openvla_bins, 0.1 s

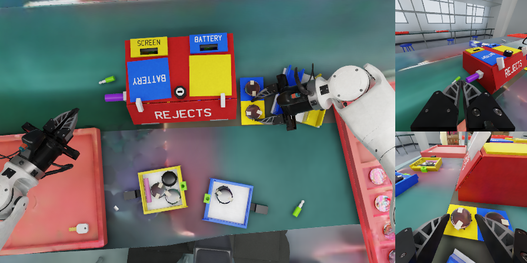R 168 -58 845, -75 19 63, -17 -98 10, 53. L -309 -44 765, 47 -75 45, 87 49 -9, 0. Camera 868, -5 -9 -99

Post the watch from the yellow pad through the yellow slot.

126 129 130 128 128 128 162 128 128 128 128 128 128 0
